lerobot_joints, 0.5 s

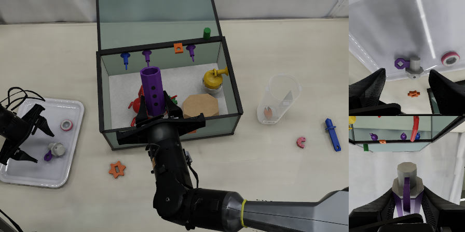R joints 75 99 -63 -91 62 -61, 284 45 287, 95 19 -23, -19 98 2, 37. L joints 25 114 -63 -18 61 -29, 276 363 60, -16 -33 -93, 90 -44 0, 71. Camera 3 4 852, 40 1 -92, -2 -100 -1
{"right_j1.pos": 75.2, "right_j2.pos": 99.3, "right_j3.pos": -63.4, "right_j4.pos": -91.1, "right_j5.pos": 61.8, "right_j6.pos": -61.5, "right_grip.pos": 37, "left_j1.pos": 24.8, "left_j2.pos": 113.7, "left_j3.pos": -62.9, "left_j4.pos": -17.6, "left_j5.pos": 61.3, "left_j6.pos": -28.9, "left_grip.pos": 71}

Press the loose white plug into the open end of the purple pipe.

{"right_j1.pos": 75.2, "right_j2.pos": 99.3, "right_j3.pos": -63.4, "right_j4.pos": -91.1, "right_j5.pos": 61.8, "right_j6.pos": -61.5, "right_grip.pos": 0, "left_j1.pos": 25.4, "left_j2.pos": 114.9, "left_j3.pos": -63.7, "left_j4.pos": -18.3, "left_j5.pos": 61.9, "left_j6.pos": -28.1, "left_grip.pos": 71}
